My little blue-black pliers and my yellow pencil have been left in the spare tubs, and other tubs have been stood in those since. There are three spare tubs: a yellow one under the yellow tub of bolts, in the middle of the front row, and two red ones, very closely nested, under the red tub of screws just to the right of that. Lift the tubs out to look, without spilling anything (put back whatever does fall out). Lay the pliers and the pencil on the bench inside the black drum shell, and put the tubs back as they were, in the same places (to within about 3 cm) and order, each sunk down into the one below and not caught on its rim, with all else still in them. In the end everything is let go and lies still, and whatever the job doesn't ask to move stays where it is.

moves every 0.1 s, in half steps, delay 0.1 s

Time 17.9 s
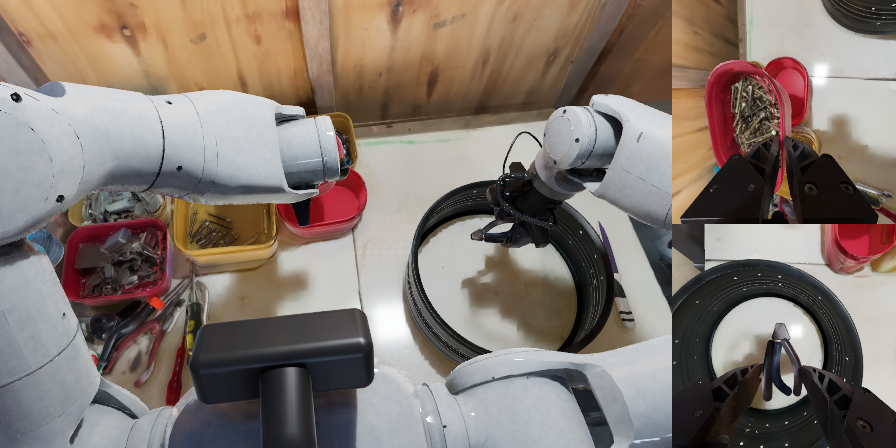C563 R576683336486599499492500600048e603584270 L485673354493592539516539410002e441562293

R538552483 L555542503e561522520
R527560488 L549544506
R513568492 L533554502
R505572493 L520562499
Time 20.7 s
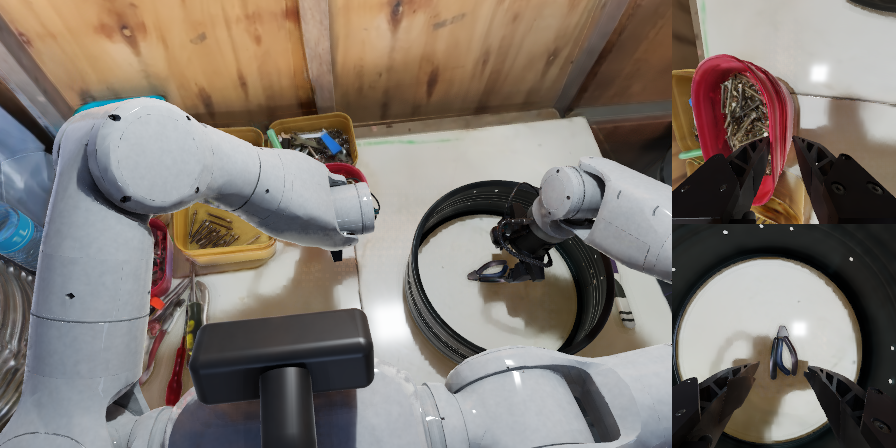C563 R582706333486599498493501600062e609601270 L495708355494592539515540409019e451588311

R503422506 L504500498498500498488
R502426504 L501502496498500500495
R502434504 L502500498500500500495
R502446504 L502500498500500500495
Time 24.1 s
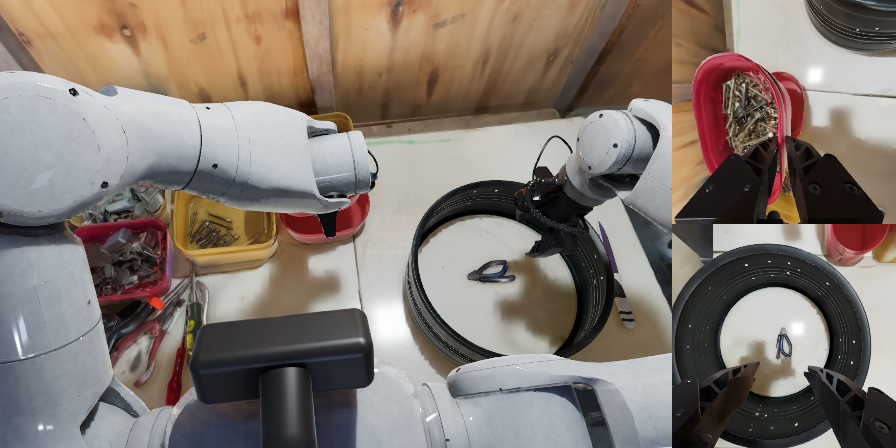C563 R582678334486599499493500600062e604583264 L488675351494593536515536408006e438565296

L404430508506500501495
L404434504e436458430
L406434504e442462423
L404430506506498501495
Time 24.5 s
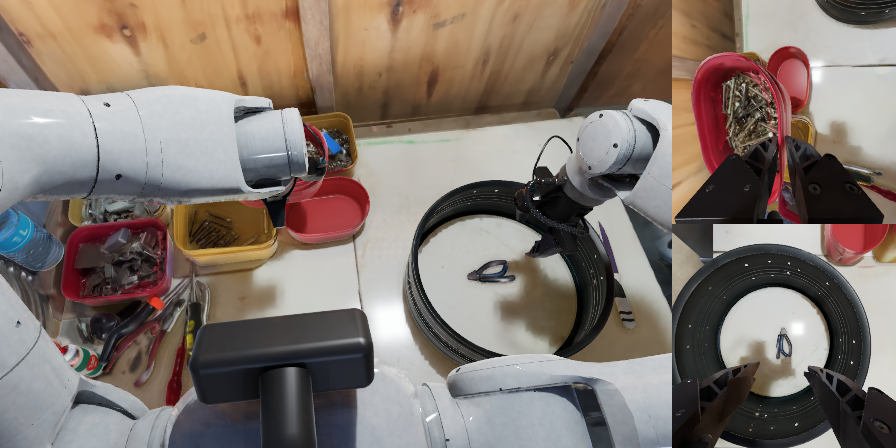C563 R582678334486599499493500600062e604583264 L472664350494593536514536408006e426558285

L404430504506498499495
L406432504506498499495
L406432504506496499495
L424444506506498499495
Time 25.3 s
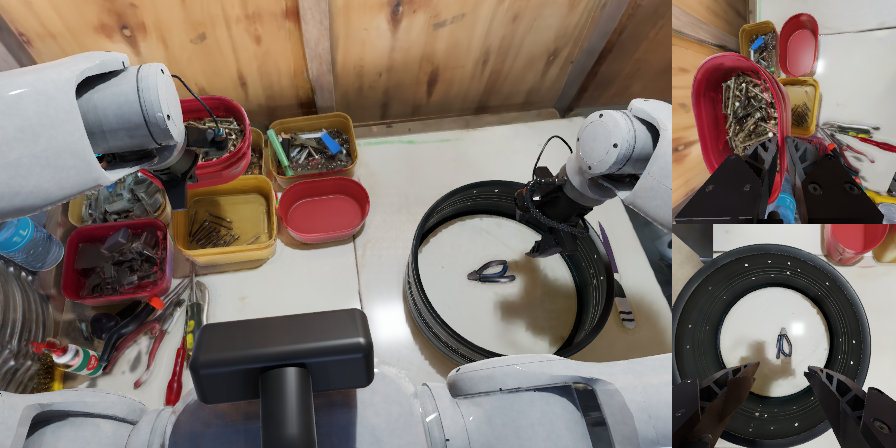C563 R582678334486599499493500600062e604583264 L444647347494593536515537408006e409553262

L498488512
L498488512
L498488512
L497490510
L499494506
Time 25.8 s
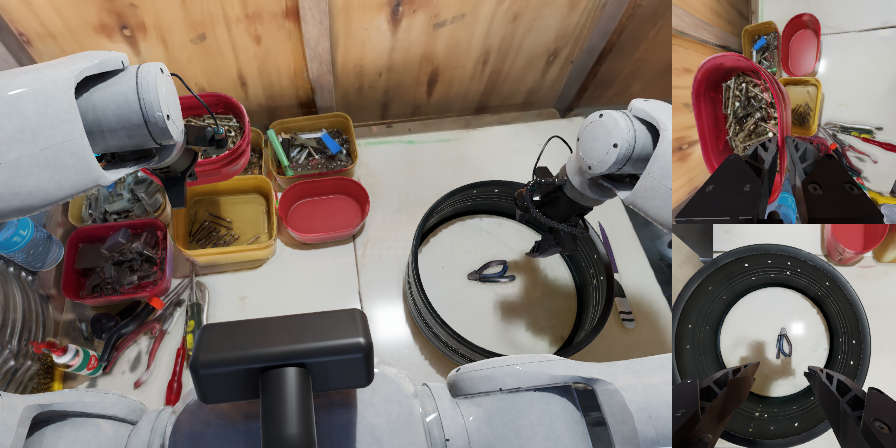C563 R582678334486599499493500600062e604583264 L443646348494592538515538409006e409553262

L499496504
hold
hold
hold
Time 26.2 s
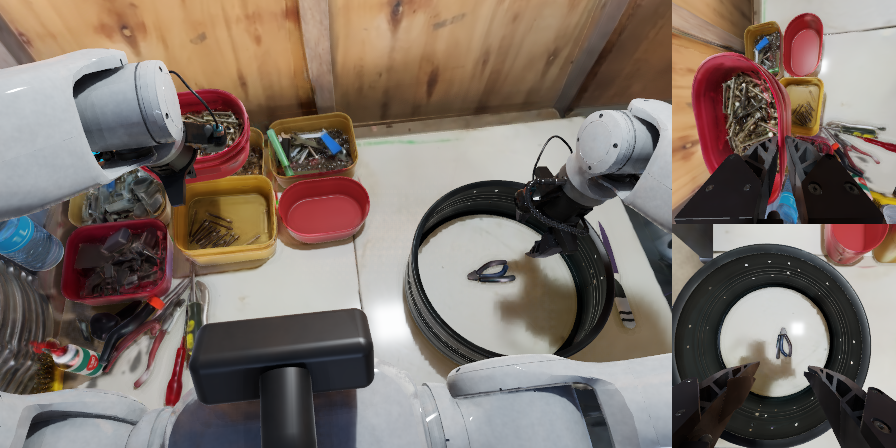C563 R582678334486599499493500600062e604583264 L443645349494592539515539409006e410553263

hold
L518512502
L537522503
L553534501
L557538503
L559540503
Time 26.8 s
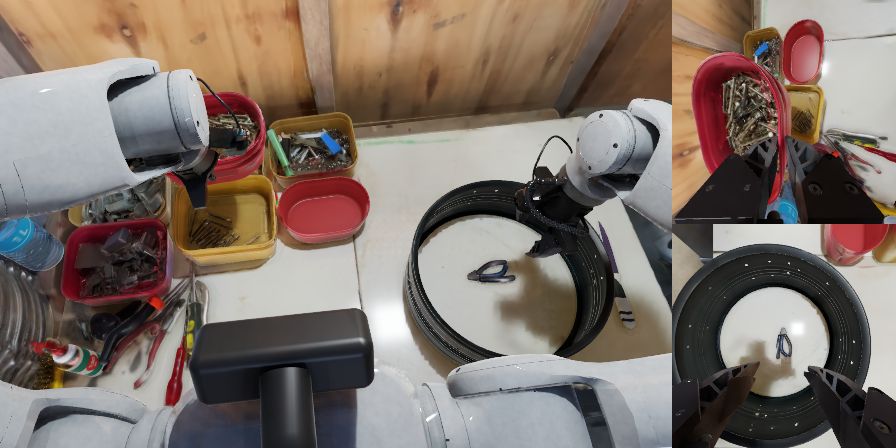C563 R582678334486599499493500600062e604583264 L452651350494592539516539409006e413554269

L559538503
L559538503
L559538503e553502540
L557538503e559502537
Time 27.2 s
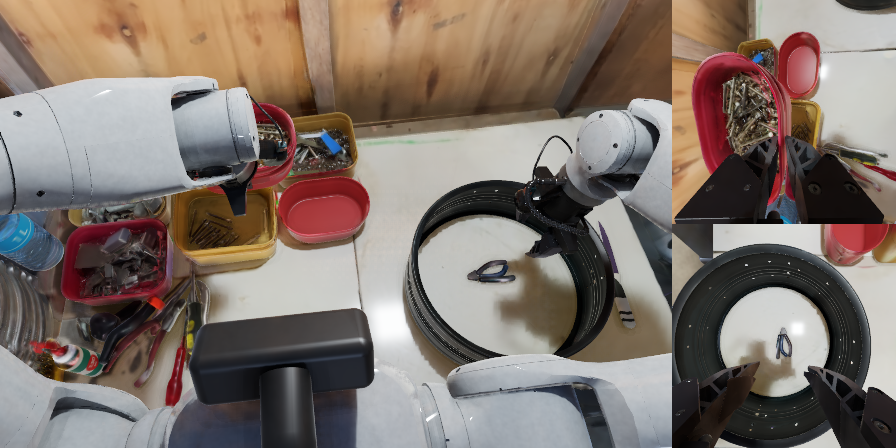C563 R582678334486599499493500600062e604583264 L463657351494592539516539409006e420555277

L557538505
L557538507
L559538503
L557538503
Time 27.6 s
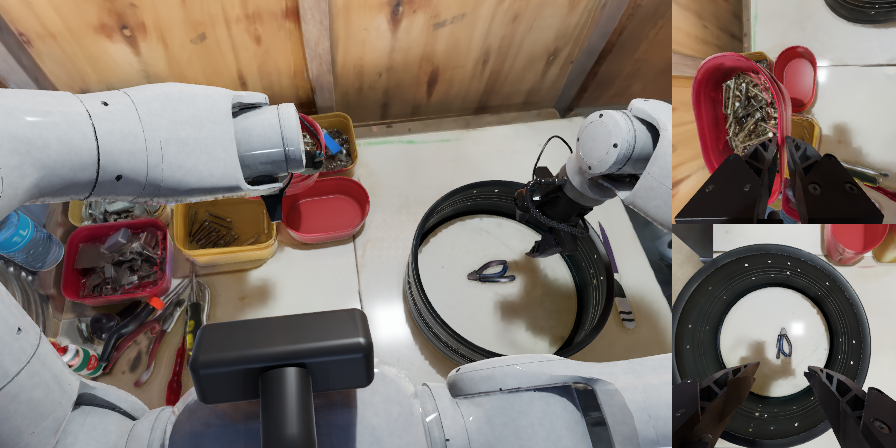C563 R582678334486599499493500600062e604583264 L474664352494592539515540409006e431556285

L557538503
L557538503e562516524
L557538503e563518522
L551542506
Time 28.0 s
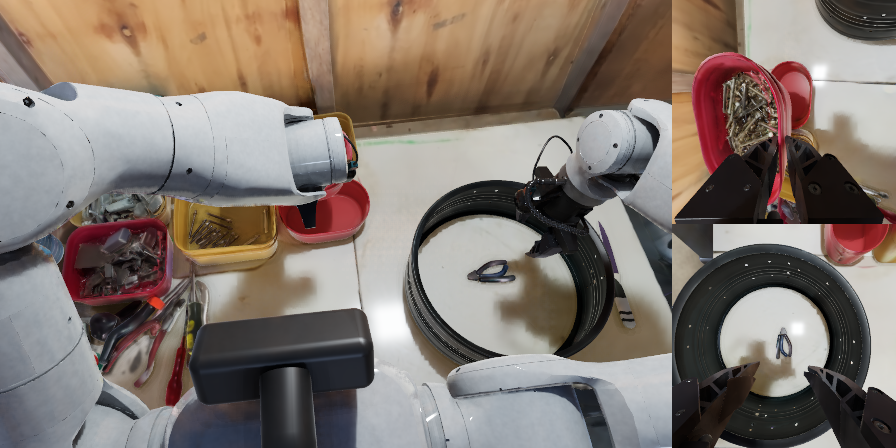C563 R582678334486599499493500600062e604583264 L486671353494592539515539409006e442560291

L549546506
L540556501
L528562500
L512568498
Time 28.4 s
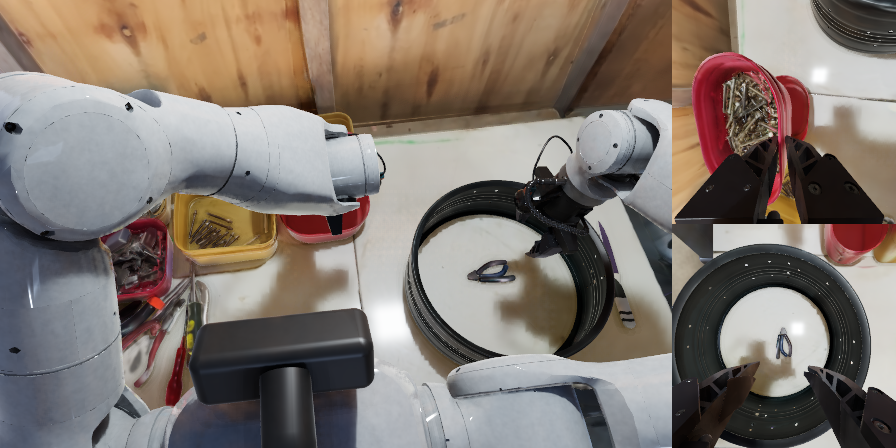C563 R582678334486599499493500600062e604583264 L496681354494592539515540409006e451567297

L500572498
L496568497e493550539
L495564495e487552540
L497558494
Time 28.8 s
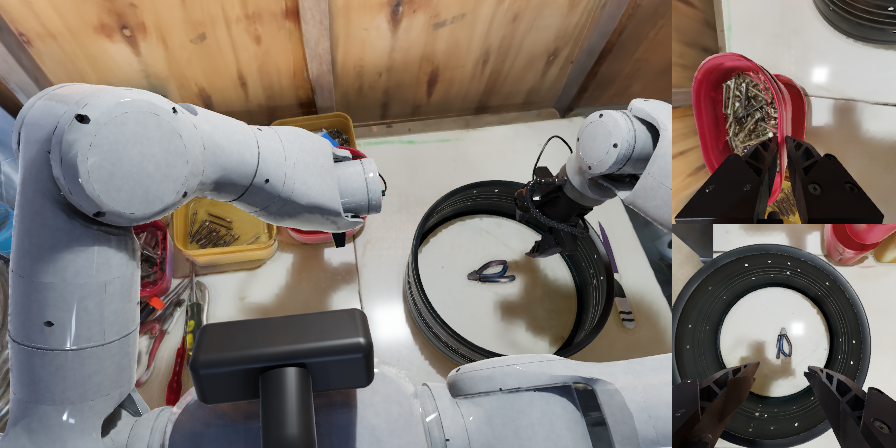C563 R582678334486599499493500600062e604583264 L497695355494592540515540410006e454576304

L497554494
L494548499
L494544499e485542524
L494538499e479540525
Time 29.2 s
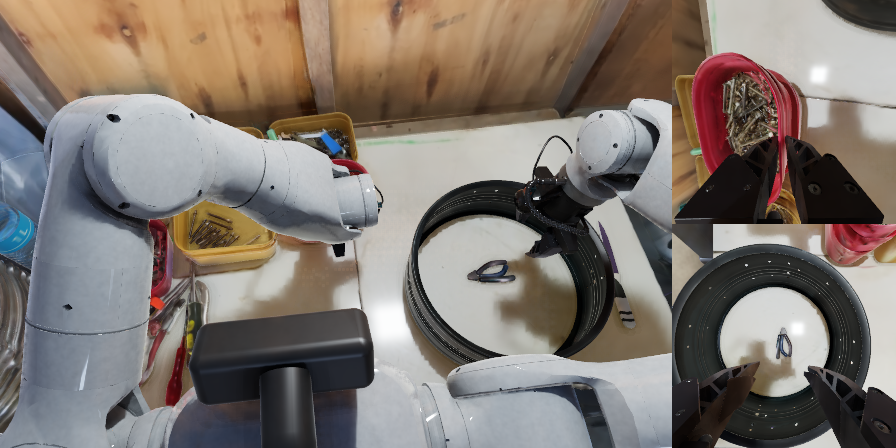C563 R582678334486599499493500600062e604583264 L496704355494592539515540410006e453583308

L496534497
L499520494498500498521
L498508496500500500521
L497506492498500500514
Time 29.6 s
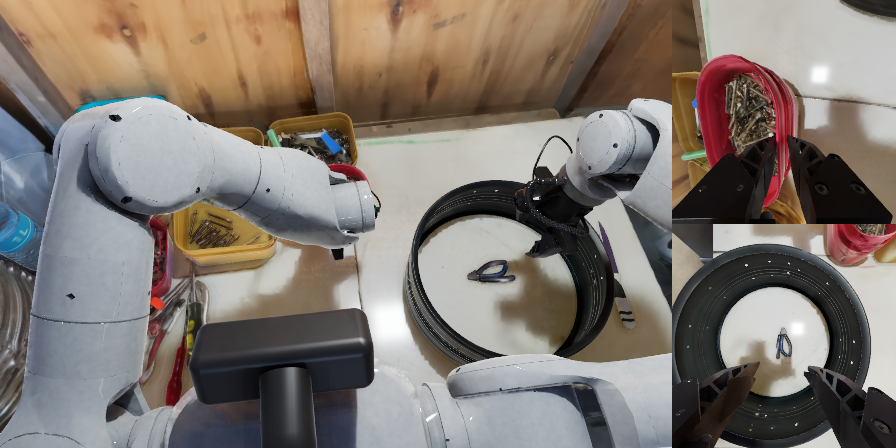C563 R582678334486599499493500600062e604583264 L496707356494591540515540410017e452587311

L496510488
L496510486
L496510486
L497508490
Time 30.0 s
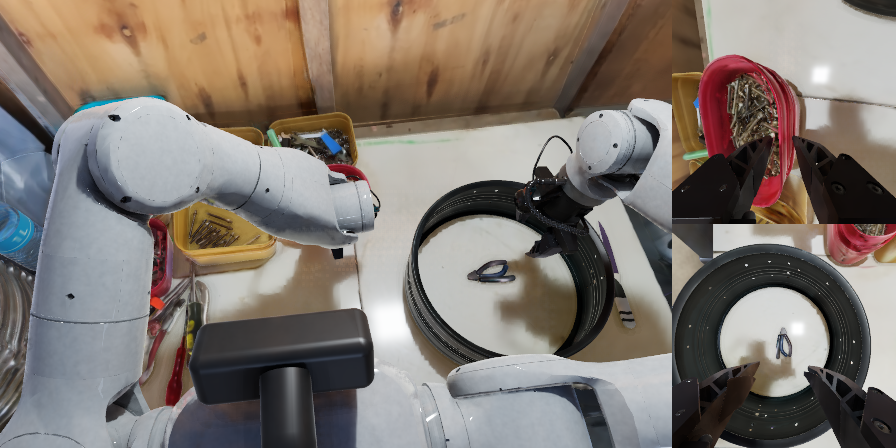C563 R582678334486599499493500600062e604583264 L496707356495592540515540410025e451588311

L497504494
L499502496
L502480488496500501500
L503456479494500501500
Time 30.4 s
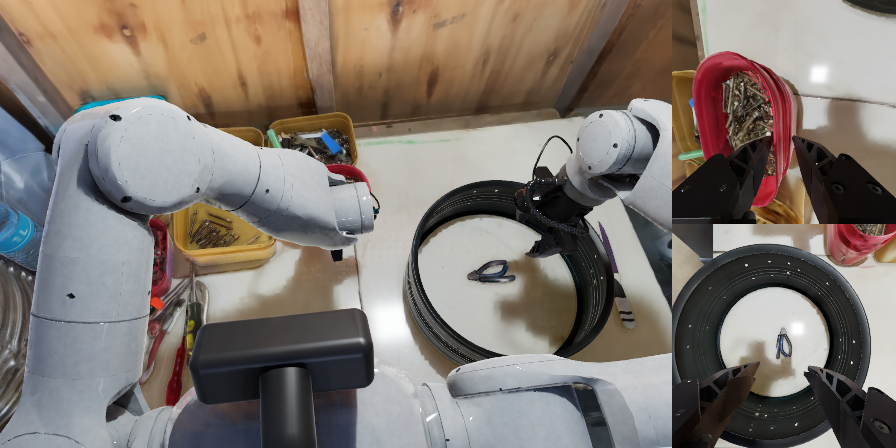C563 R582678334486599499493500600062e604583264 L496707354494593537515538409025e450586310

R487500510 L495438478494502499500
R475500521 L483434476494502497500e461448477
R471500522 L479440480494502499500
R463502529500502502493 L465454482494502499500
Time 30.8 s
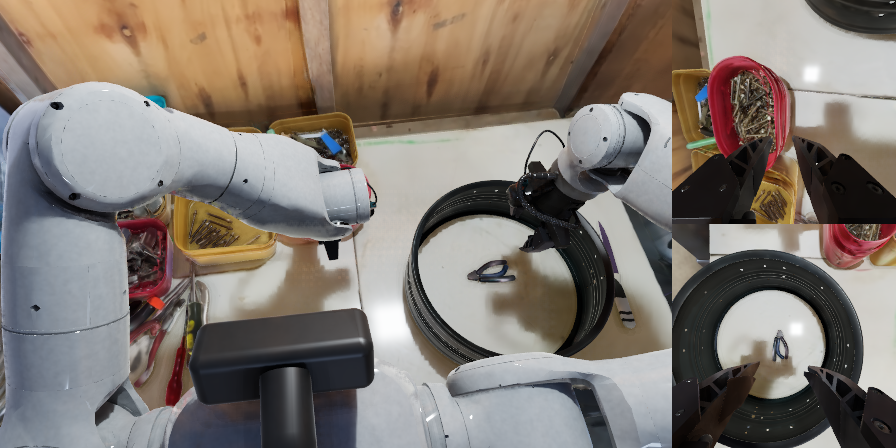C563 R579678337486599499493500600062e604584267 L493697349495594533515533407025e445578307

R453502538500502502493 L450464484494502499500
R445502543498502502492 L438472488494502501500
R445504543 L436476490494502501500e458466469
R447504543498502500494 L432482491494500499500e458470469
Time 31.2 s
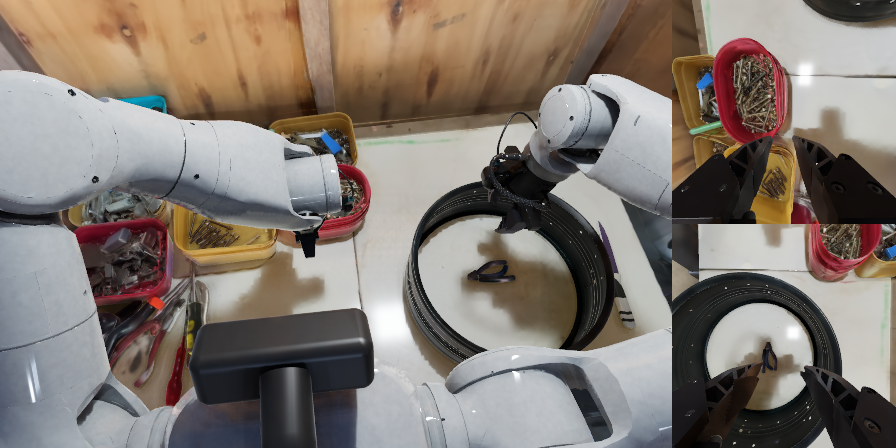C563 R568677346485599500495499600052e602585277 L482689345497596527513527405025e434571301

R449504543 L429484495494500501500
R449502543500500500494 L429490495494500501500
R449502543 L429496497494500499500
R449502543498502500494 L429498497492500499500
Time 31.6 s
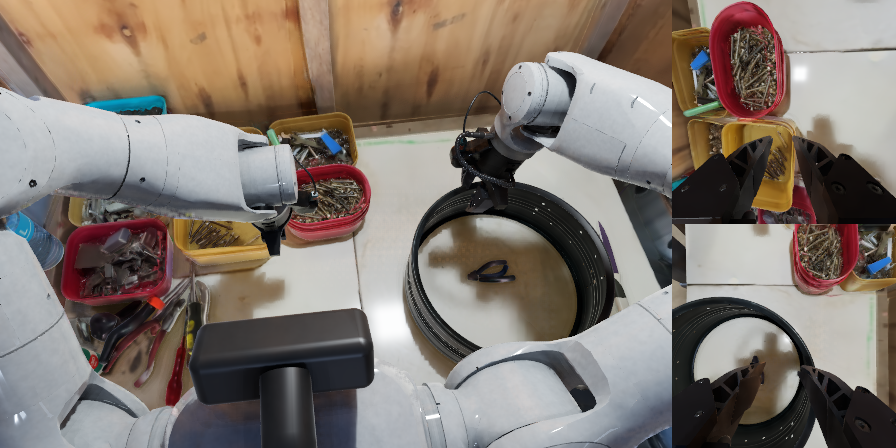C563 R557677355484599500496499600045e594582289 L468688344497597522512523403025e425567296

R449502545 L429498497492500499500
R450502547500502500494 L429498499494500499500e447502479
R451502543500502500495 L429500499494500501500e447506481
R471502526 L457500497
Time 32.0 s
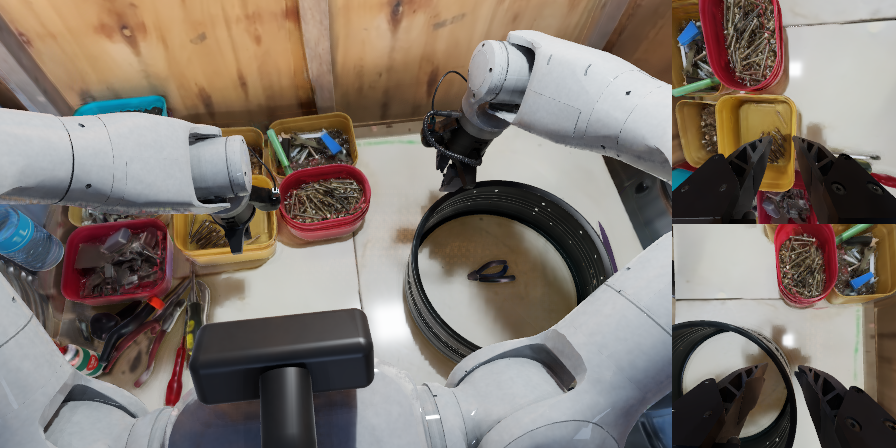C563 R547677363483599500497500600038e587581297 L455687344498598518512518402025e417567293

R475502523 L466498498498500500500
R471502526 L464498499496500499500
R471500524e481510525 L460500501
R480502517500502500500e490512517 L470498504
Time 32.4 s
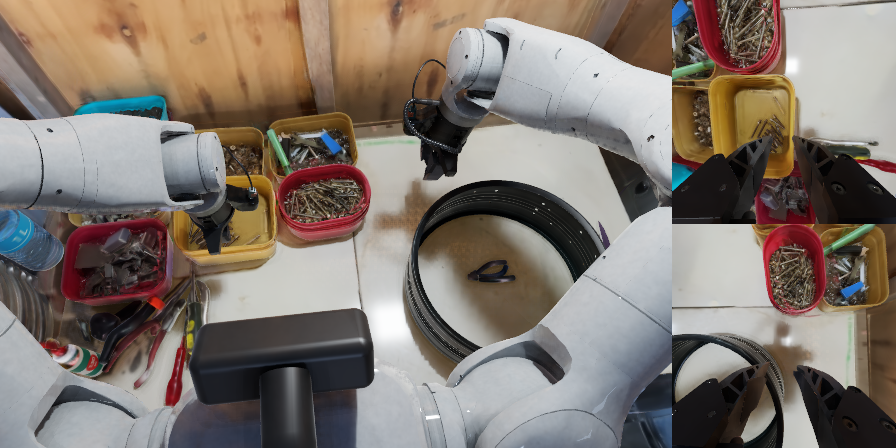C563 R541677369484599500497500600037e581582303 L447688343499599514512514402025e412567290

R482502514500502502493 L476498501498500500500
R485502512500502500493 L480498501
R487500512 L482498504
R489500509 L486498502
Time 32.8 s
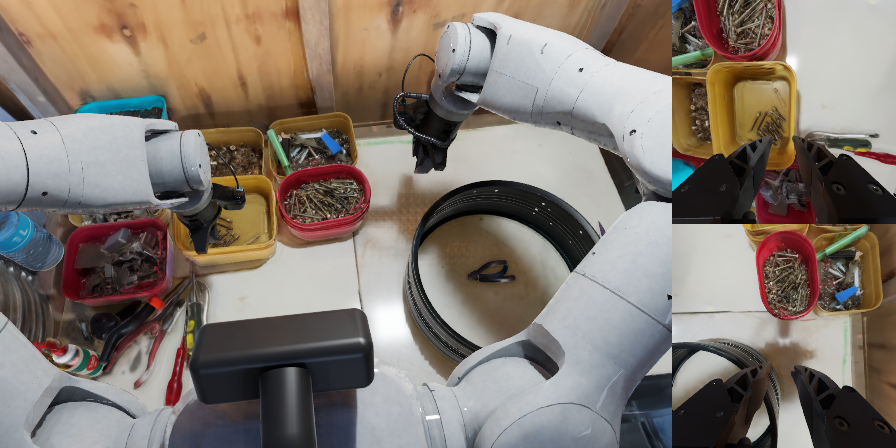C563 R538677371483599500499500600030e579583306 L443688343499599513512513402025e410567289

R491500509 L486498502498500500500
R493502507 L486498502
R493500507 L486498504e487504496
R493500507 L488498502e485504494
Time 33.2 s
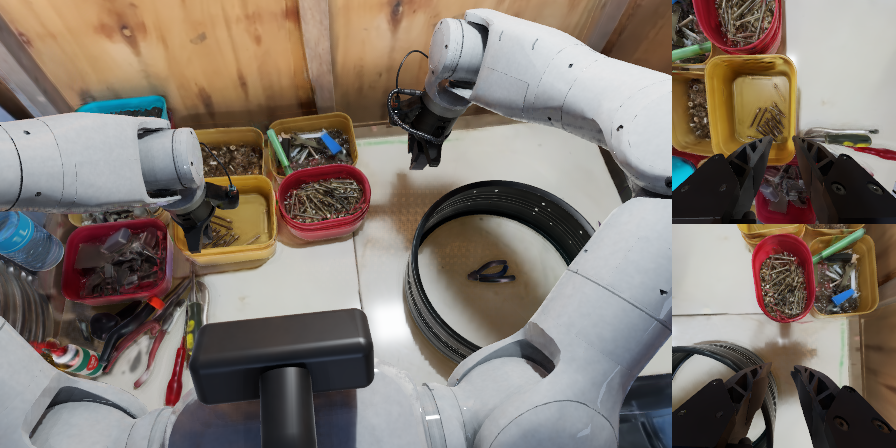C563 R536677373483599500499499600030e578583307 L440688343499599512512512401025e409567288

R495500505 L494498501
hold
hold
hold
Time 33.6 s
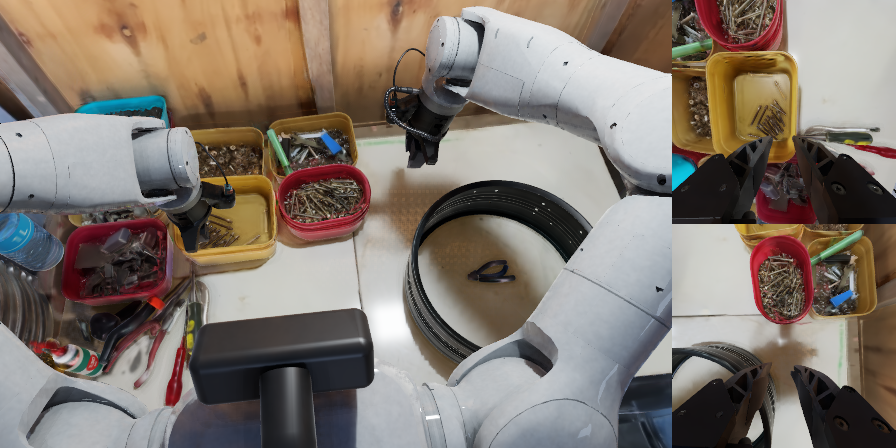C563 R535677374483599500499500600030e577583308 L439687343499599512512512401025e407568288

hold
L511512495508502501500
L523526487514502502500
L535540473516502500500
L537546471520502499500
L529544476512500500500
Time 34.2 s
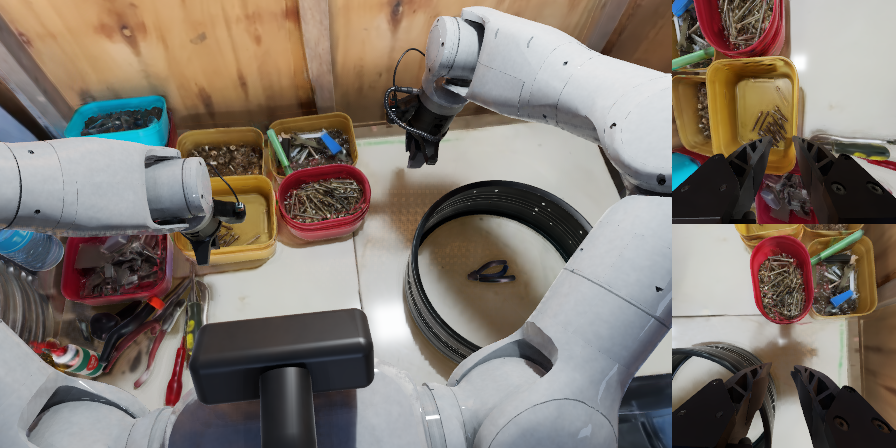C563 R535677374483599500499500600030e577583308 L443693341497597525511525404025e406570289

L518540484504500501500
L508536501e493534525
L504538501e493536523
L503534510
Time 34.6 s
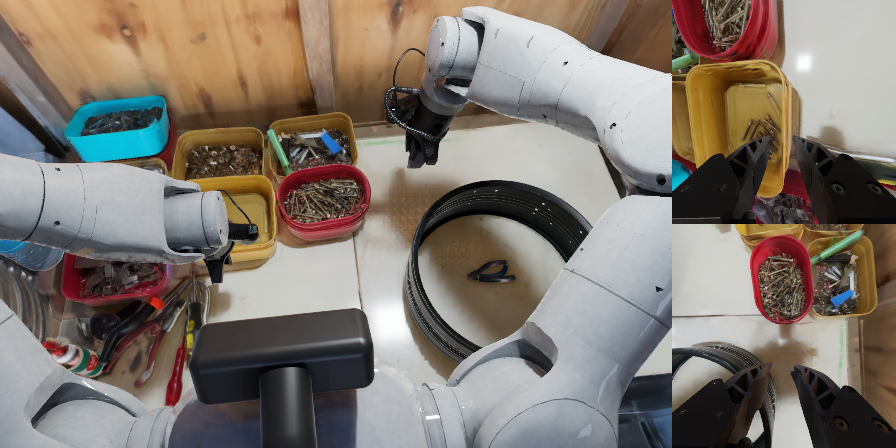C563 R535677374483599500499500600030e577583308 L446701339497596529511529405025e405577294

L501532510
L501518508502502498475
L500506502500500500475
L498502500500500500488
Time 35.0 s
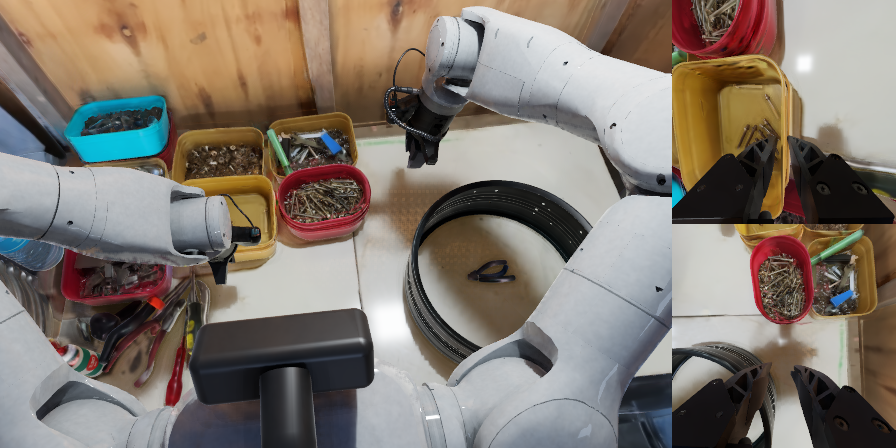C563 R535677374483599500499500600030e577583308 L447706341498596529511529405007e405581297

hold
hold
hold
L500488500
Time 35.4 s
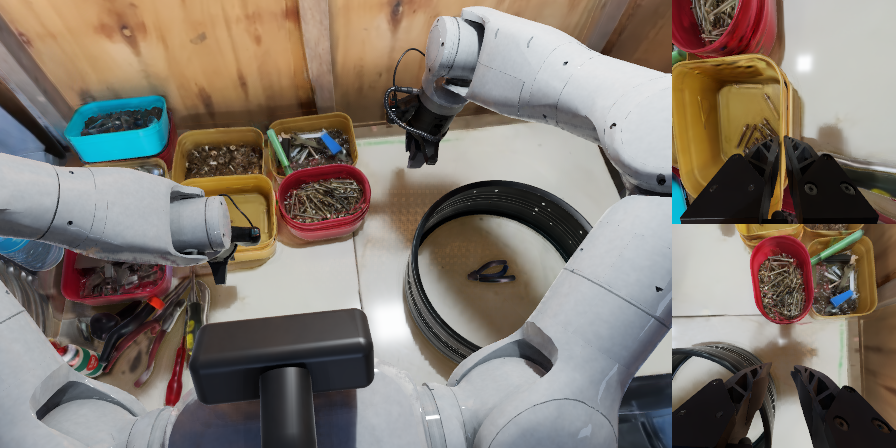C563 R535677374483599500499500600030e577583308 L446706341498596529510529405002e405580297

L498476498
L500456500
L500446498
L502424500
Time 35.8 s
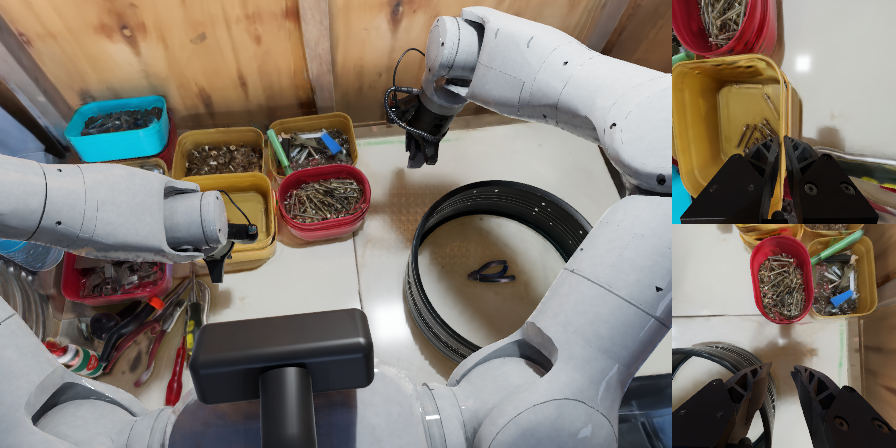C563 R535677374483599500499500600030e577583308 L446699339497596528511528405002e404575292

L502406502
L481400507e472456423
L458402505e462464410
L432418501
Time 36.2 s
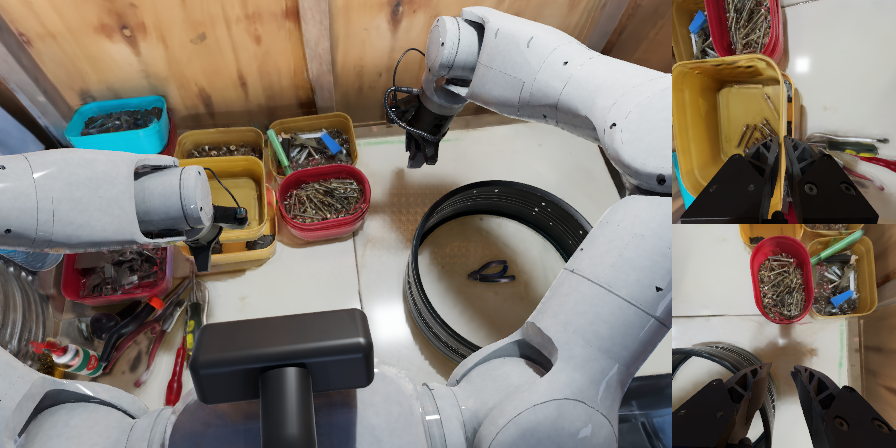C563 R535677374483599500499500600030e577583308 L442681338498596528510528404002e400567278

L417430499
L407438496
L407440496
L405440498e469508413
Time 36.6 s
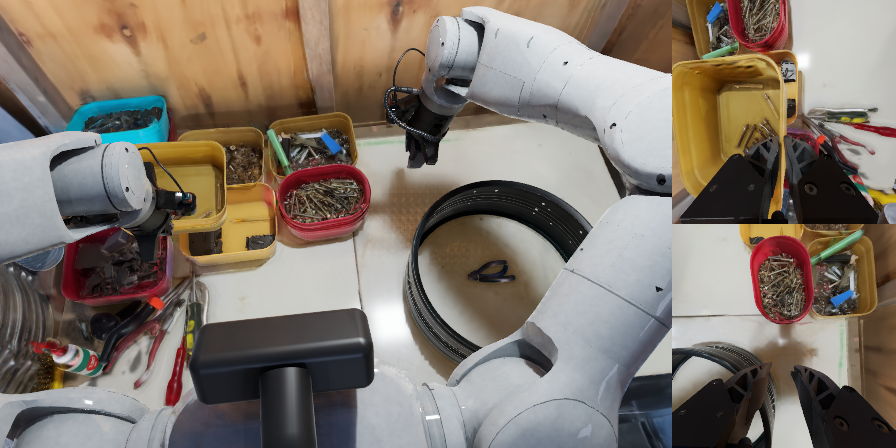C563 R535677374483599500499500600030e577583308 L425669336498596528509528404002e393564260

L405438498e471514419
L409438498
L407438500
L405438498
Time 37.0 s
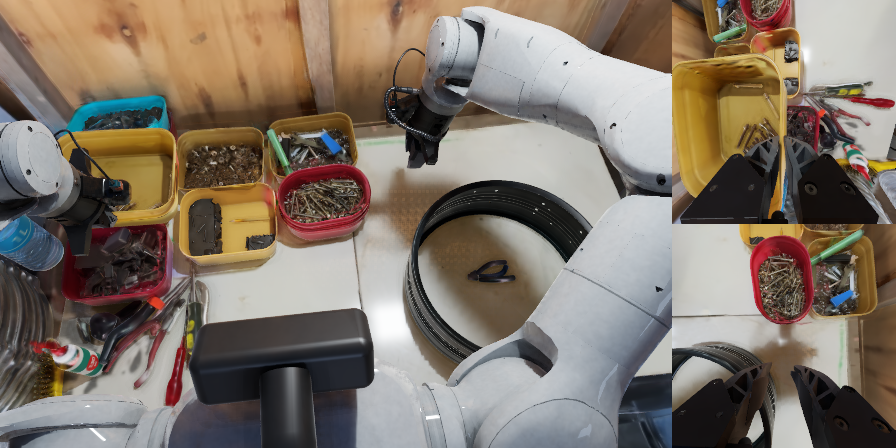C563 R535677374483599500499500600030e577583308 L408659334498596528509528404002e390565246

L405438498
L423450500
L441460499
L470478500
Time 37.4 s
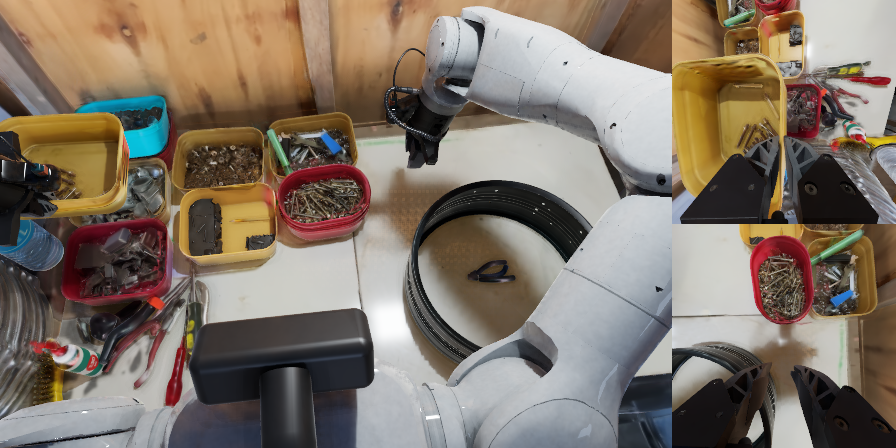C563 R535677374483599500499500600030e577583308 L392648333498596528510528405002e390566238

L488490504
L498496502
L498496502
L498496502
L498496502
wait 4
R477504497
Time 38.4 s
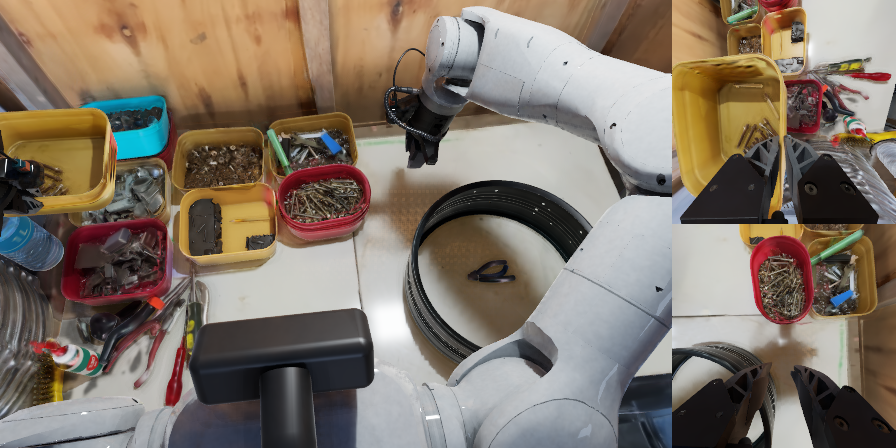C563 R535677374483599500499500600030e576583308 L389647333498596529510529405002e390566237

R457510495
R439514494
R434516492500496500500
R430516491
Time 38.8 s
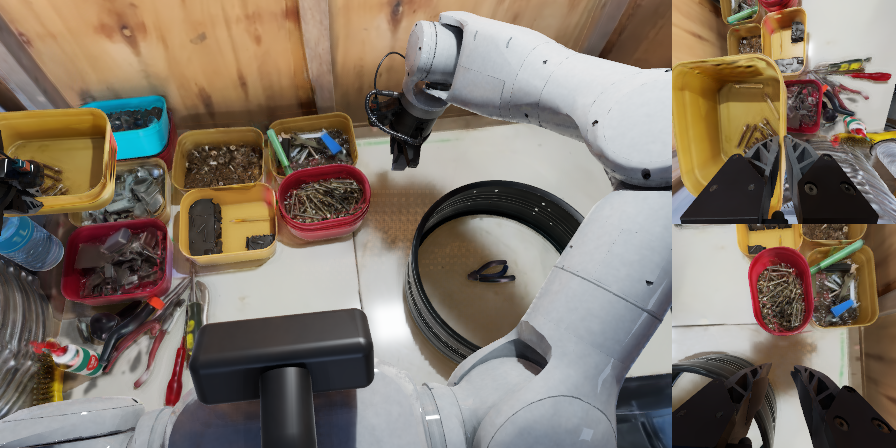C563 R524679373483599500499499600030e572584311 L389646333498596529510529405002e390566237

R432516491502496500500
R432516491
R432516491
R431516493502496498500
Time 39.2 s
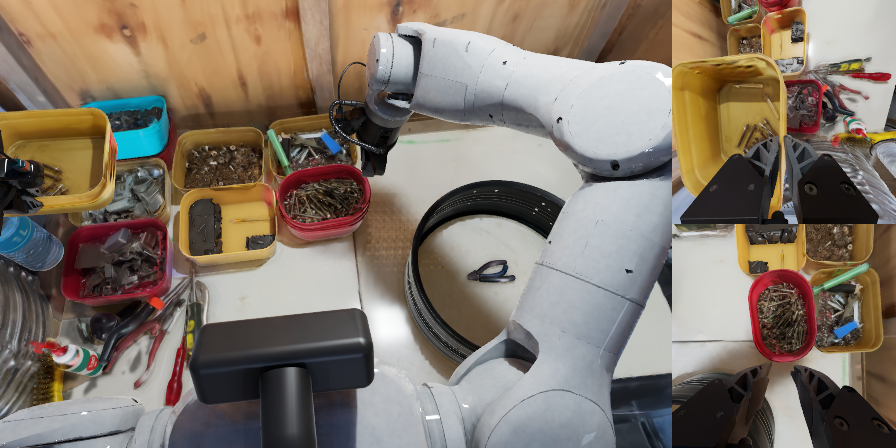C563 R511682371483599501497499600030e565585315 L389646333498596529510529405002e390566237

R431516495
R431516493e464520521
R432516493e464522519
R431516493502496500500
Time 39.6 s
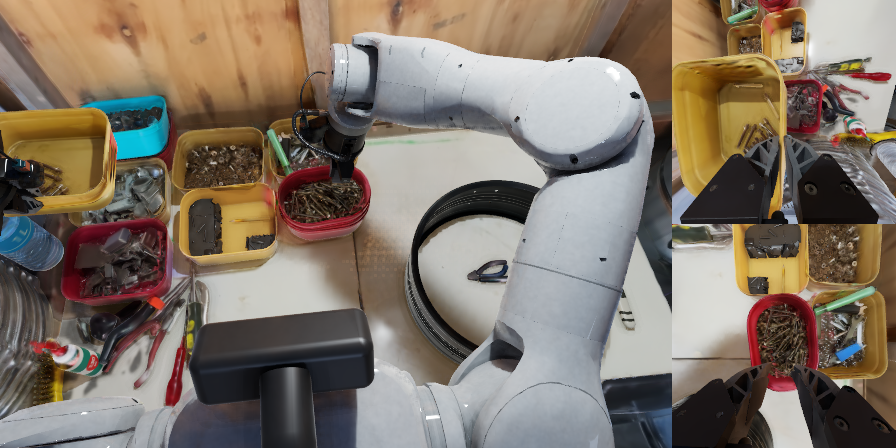C563 R498685370484599502496498600030e558587319 L389646333498596529510529405002e390566237

R431516493
R431516493
R433516495
R433516495502498500500
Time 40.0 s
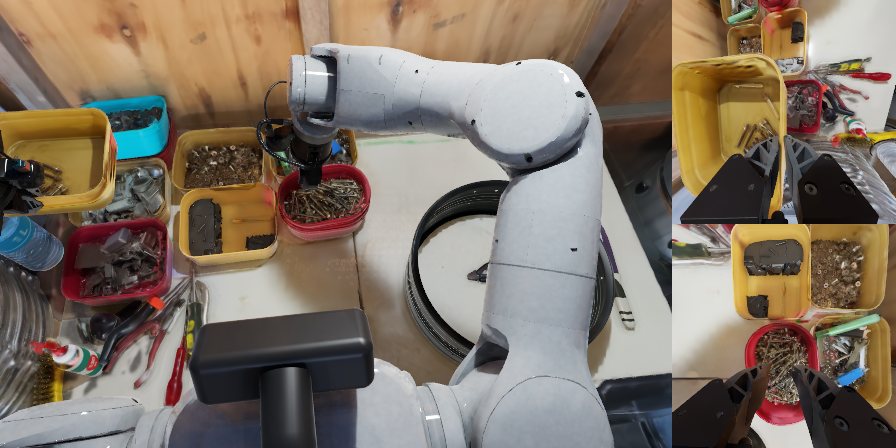C563 R483688369485599502495497600030e547591322 L389646333498596529510529405002e390566237

R431516493
R431516493502496500500
R431518493
R435526494502498498500
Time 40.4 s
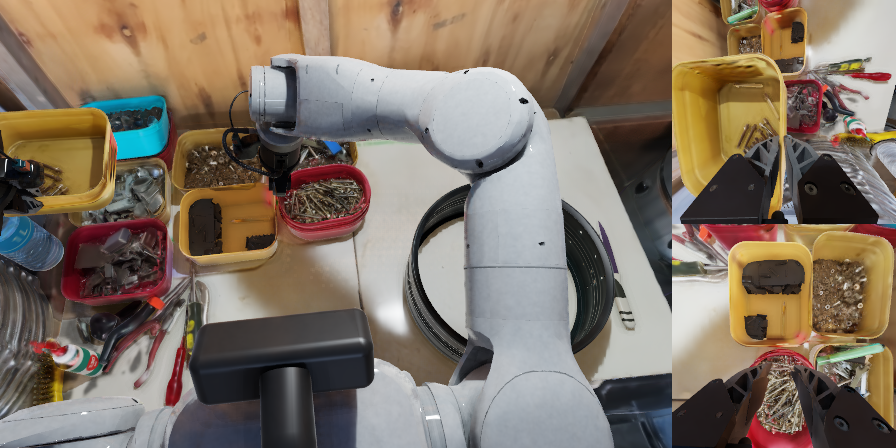C563 R470691368485599503493496600030e537595323 L389646333498596529510529405002e390566237

R439532494e431520497
R447544495e435524494
R458552501504498498500
R470562500
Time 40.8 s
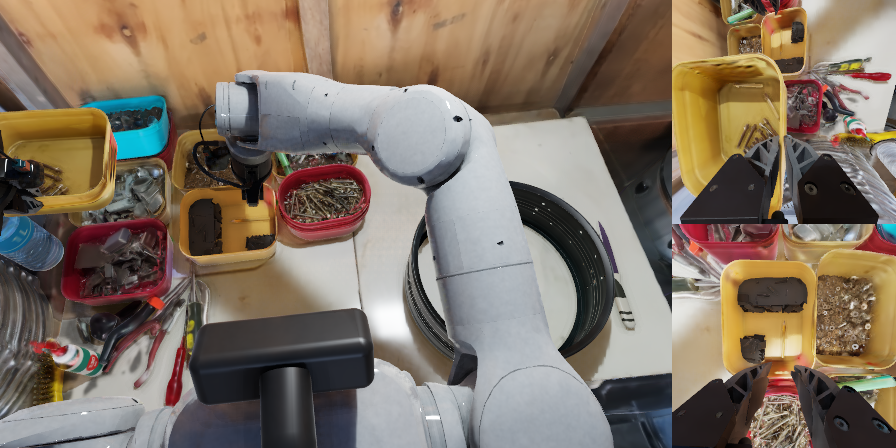C563 R457699367486599504492494600030e524601323 L389646333498596529510529405002e390566237

R477566497
R490544499
R494538501e477516495
R497538504e475516493
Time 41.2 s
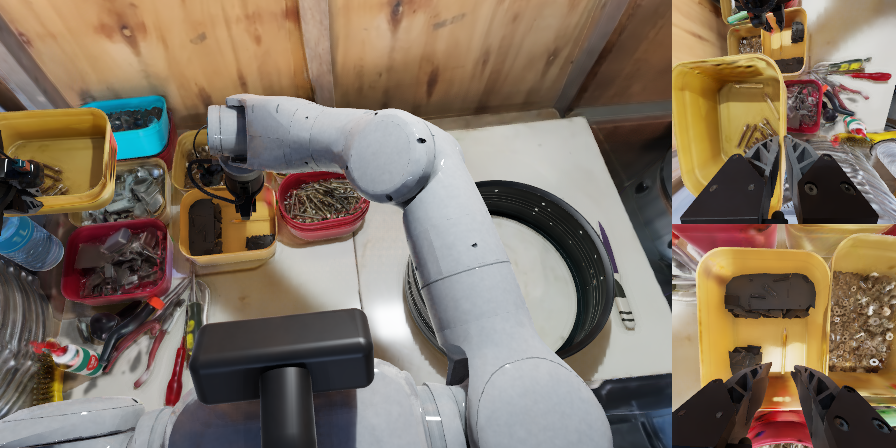C563 R454708366486599504492495600030e519608323 L389646333498596529510529405002e390566237

R502540504
R500528502
R498524500
R498520502
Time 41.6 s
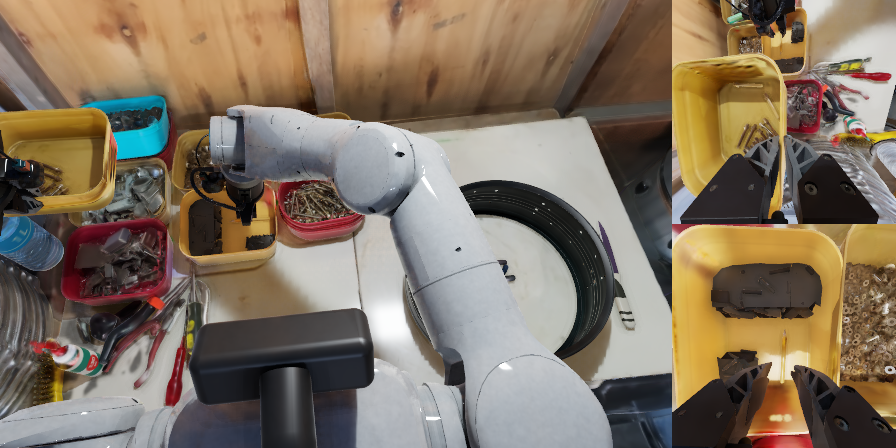C563 R453714366486599504492495600030e515611322 L389646333498596529510529405002e390566237

R500518502
R500514502
R500514500e483502494
R498514500e481500492
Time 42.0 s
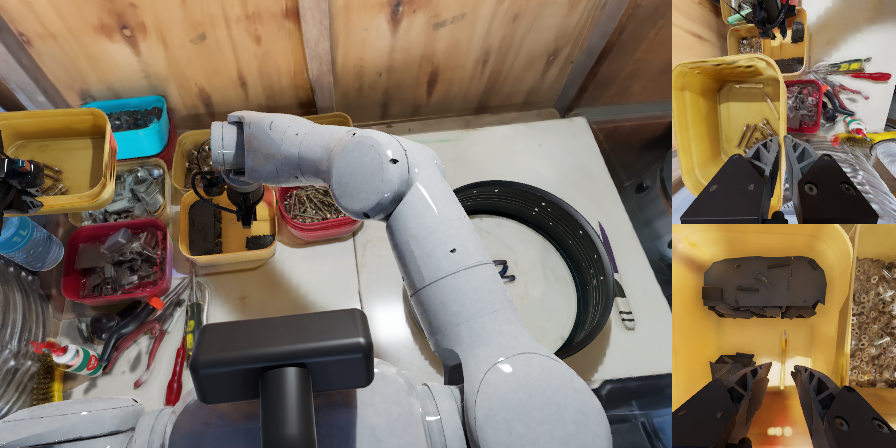C563 R453718366485599504492495600030e514614322 L389646333498596529510529405002e390566237

R503510508
R503510506
R502508502
hold
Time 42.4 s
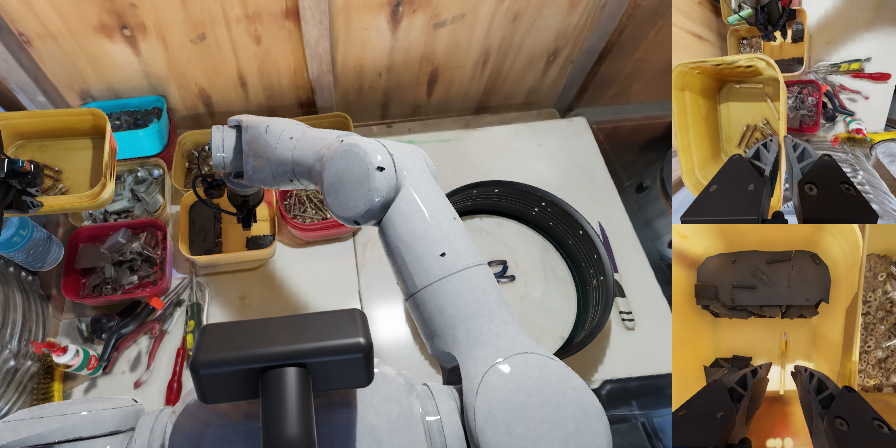C563 R453720366486599504492495600030e512614321 L389646333498596529510529405002e390566237

hold
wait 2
R500504500500500500493
R498508500500502500493
R498512500500504500493
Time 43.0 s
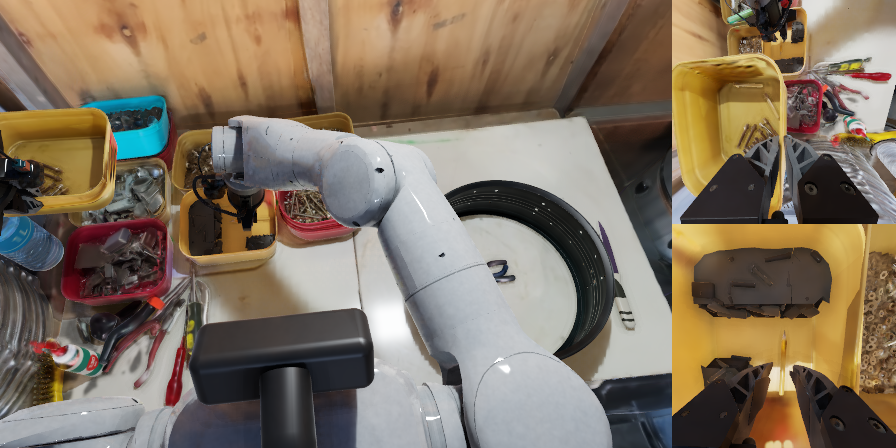C563 R453720367486599504492494600026e512615321 L389646333498596529510529405002e390566237

R498512500
R500510500
R500506502
R500506502
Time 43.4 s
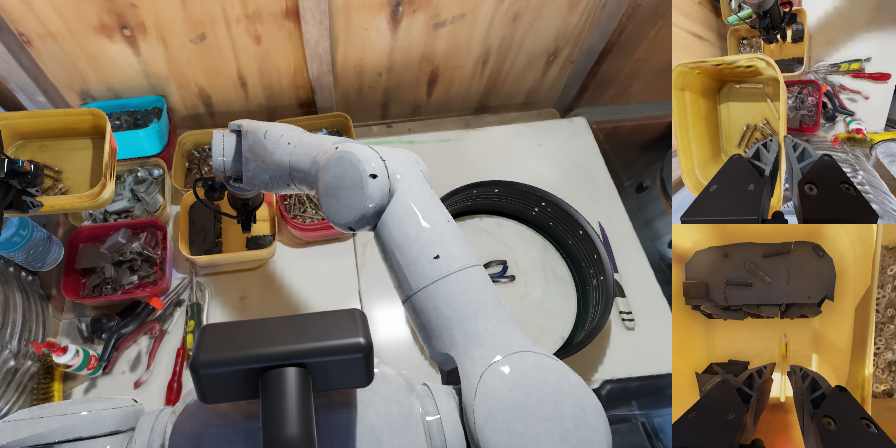C563 R452722367486599504494495600021e510616320 L389646333498596529510529405002e390566237

R500506502
R500506502
R500506502
R500506502
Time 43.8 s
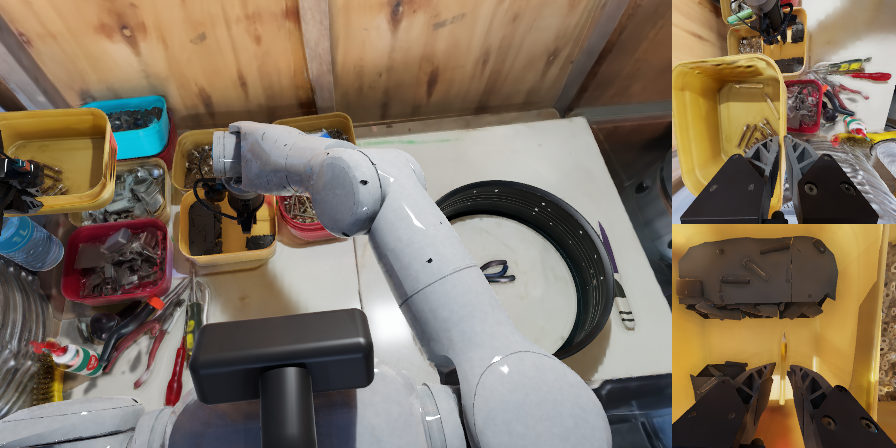C563 R452724367486599505494495600021e509617319 L389646333498596529510529405002e390566237

R500506502
R500506502
R500500500
R500500500
